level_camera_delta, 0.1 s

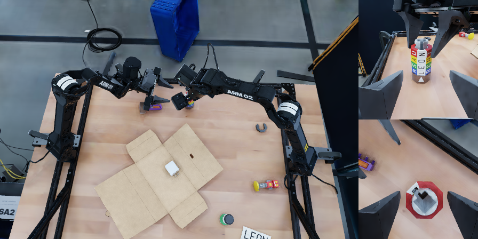R 52 910 483, -22 93 31, 84 1 55, 61. L -34 916 497, 96 20 -21, -21 -1 -98, 61. Camera 992, 1 92 38, 100 -1 0

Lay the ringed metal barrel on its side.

R504488499500500500501 L500500500500500500501
